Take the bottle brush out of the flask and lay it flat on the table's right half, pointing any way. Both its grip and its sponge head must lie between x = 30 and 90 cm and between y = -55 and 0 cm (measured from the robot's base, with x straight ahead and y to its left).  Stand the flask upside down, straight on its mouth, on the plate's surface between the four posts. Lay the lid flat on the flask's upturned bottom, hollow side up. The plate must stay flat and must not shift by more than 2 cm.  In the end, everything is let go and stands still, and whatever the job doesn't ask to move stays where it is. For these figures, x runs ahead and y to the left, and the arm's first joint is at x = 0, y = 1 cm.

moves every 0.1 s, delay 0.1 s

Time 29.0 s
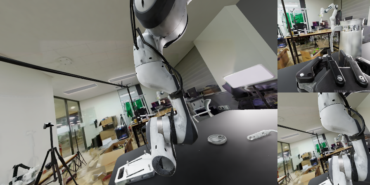C487 R532548407534498594594509467026e539442298

R499506498501504491500
R499498498502504494500
R500495496502504495500
R501495495502504496500
R502496495502503496500
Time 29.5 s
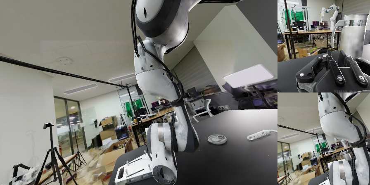C487 R531552408534497594594502466026e538448298

R501498495502502497500
R500499496
R500500498
hold
hold
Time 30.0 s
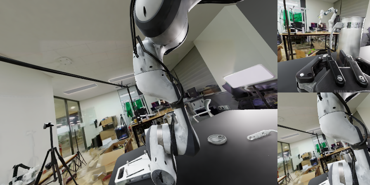C487 R532552406536495593593499463026e537449298

hold
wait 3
R503498508500503500500
R505497515500507500500
R508495529500513500500
R510494542500518500500
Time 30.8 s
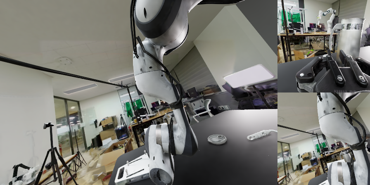C487 R532550408540494591592499460026e538450298

R514498548501518500500
R516503550501516500500
R518510544501510500500
R519515537500506500500
R516516530
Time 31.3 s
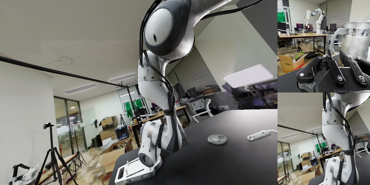C487 R538547424556493583583499444026e541459304

R513514526
R508511523
R505509521
R502508518
R501507515
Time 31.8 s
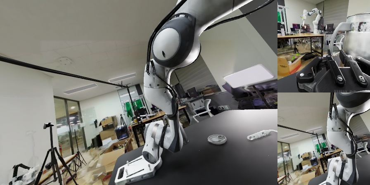C487 R544550431559492580581499441026e545466308

R499506512
R498506509499497501500
R497505507499497501500
R496505507499497501500
R496504507499497501474
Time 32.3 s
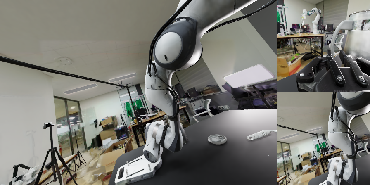C487 R546551433559492580580499441026e546468308

R496504507499497501474
R497503506499497501476
R499502504499498500486
R500502503499499500489
R500502502500499500489
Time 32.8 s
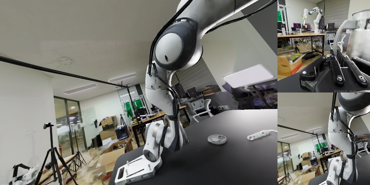C487 R545551434558493581581500442011e546468308

R500498501500499500489
R500494500
R500483500
R500472499
R500458499
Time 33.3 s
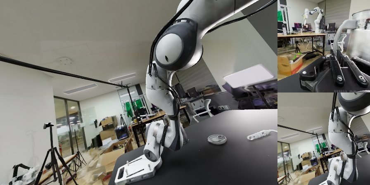C487 R545551435557493582582499443011e547467309

R501444497
R502443495
R503448493
R503461490
R503472489
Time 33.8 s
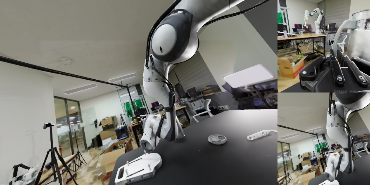C487 R544540437557494582582502443011e547460309

R503479489499500497490
R502482489499500497490
R501482490
R501480491
R501481492
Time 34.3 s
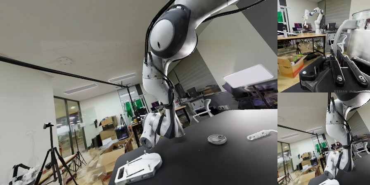C487 R544539437557495582582501443011e547456308

R502485492
R504492492
R505500493
R505504495
R503504498
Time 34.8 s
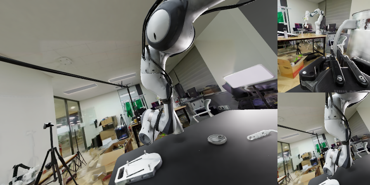C487 R544533435557495582582499443011e546451307

R501502501
R499501502
R498500503
R498501503
R498501503
R498501503
R498501503
R498502503
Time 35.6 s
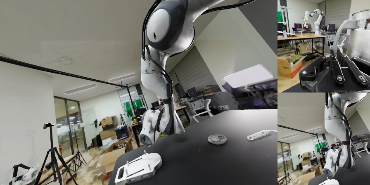C487 R545534434557494582582498443011e546451307

R499503502
R500503502
R501503501
R501502501
hold
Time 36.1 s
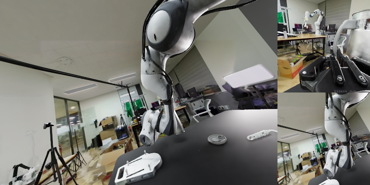C487 R544534434557494582582499443011e546452307

hold
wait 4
R500504497500498500490
R499507496500496500490
R497517491500490500490
R496525486500484500490
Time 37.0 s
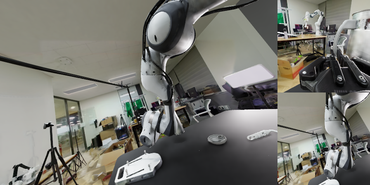C487 R544535435556493583583500444011e546453307

R495531482499481500490
R495534480498480500490
R496530482497483500490
R497526484497486500490
R498521488497491501490
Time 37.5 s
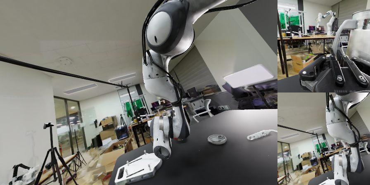C487 R542545431538491592593500462011e545454306

R499518492497494501490
R499514494497496501490
R499511496497497500490
R500507497497498500515
R500505498498498500515
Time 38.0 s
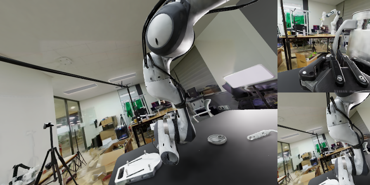C487 R542550429533491594594500467011e544455306

R499503498498498500515
R499505497497499501508
R499507496497499501500
R500507496497499502500
R501506496497499501500
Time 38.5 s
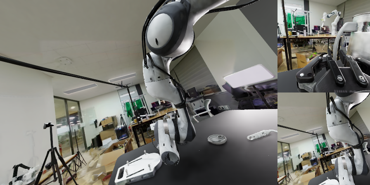C487 R541550429532491594595499468026e544455306

R502505497
R503502497
R502500498
R501498498
R500497499
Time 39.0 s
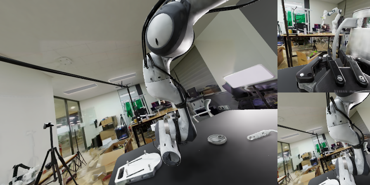C487 R542552428531493595595499469026e543455305

R499497499
R499497500
R500499500
hold
hold
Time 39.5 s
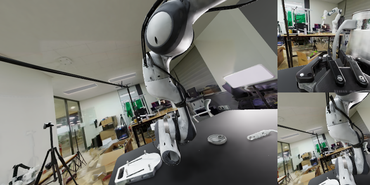C487 R542551428531493595595499469026e543454305

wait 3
R502500505500505500500
R504500509500509500500
R505500513500512500500
R507502515500515500500
R506506513500512500500
R506510510500509500500
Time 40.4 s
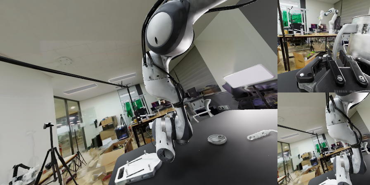C487 R542549430537493593593500463026e544455306

R506512506500507500500
R506512504500506499500
R505510503500506499474
R505509503500506499474
R503506504501504500476
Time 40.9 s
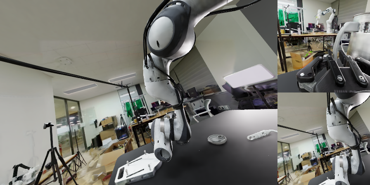C487 R543550431540494591591499460019e545457307

R501502504502503500486
R500501504501502500488
R500500502500501500488
R500497501500500500488
R500493500
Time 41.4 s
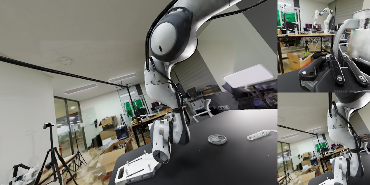C487 R544551432544493590590499456011e545460307

R500481500
R500470500
R499456499
R499443499
R499442497
R501447495
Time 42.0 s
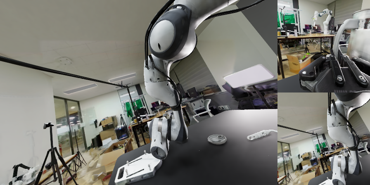C487 R543545434545492589589500455011e546457307

R502461493
R502472491498498499490
R502480491498498499490
R501483492498498499490
R500483493498497499490
